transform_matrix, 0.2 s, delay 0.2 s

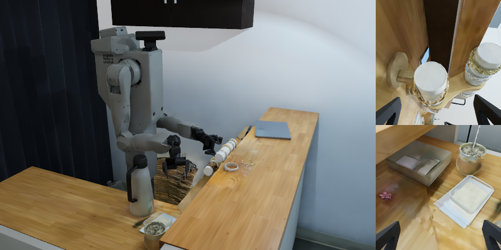R 479 -512 173, 41 -80 -44, -89 -45 0, 89. L 550 -58 136, 78 -61 -15, 17 -2 99, 78. Base. Head -60 42. Camera 1039 -1832 960, -33 88 -34, 93 36 0
right matrix: 0.198 -0.891 0.407 0.479 -0.391 -0.453 -0.801 -0.512 0.899 -0.001 -0.439 0.173; gripper: 0.089
left matrix: 0.601 0.170 0.781 0.550 0.794 -0.020 -0.607 -0.058 -0.087 0.985 -0.147 0.136; gripper: 0.078
base: 0.000 0.000 0.000
head: -1.043 0.728

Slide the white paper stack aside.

right matrix: 0.183 -0.942 0.281 0.509 -0.524 -0.336 -0.783 -0.553 0.832 -0.004 -0.555 0.112; gripper: 0.090
left matrix: 0.601 0.169 0.781 0.551 0.795 -0.020 -0.607 -0.058 -0.086 0.985 -0.146 0.136; gripper: 0.080
base: 0.000 0.000 0.001
